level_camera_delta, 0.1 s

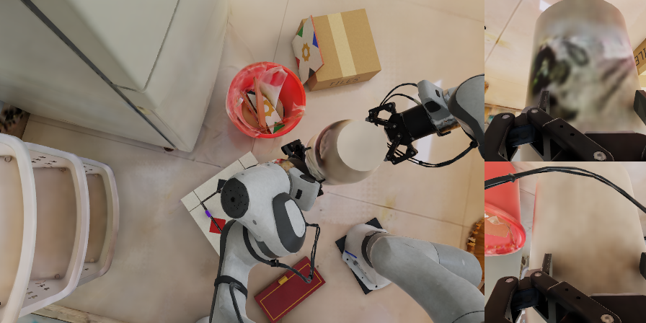R 366 795 147, -64 72 -26, 38 0 -93, 87. L 232 799 92, 64 73 27, -38 0 92, 84. Camera 1100, 5 99 12, 100 -5 0

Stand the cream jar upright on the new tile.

R453494475499498503499 L477490482501499497499
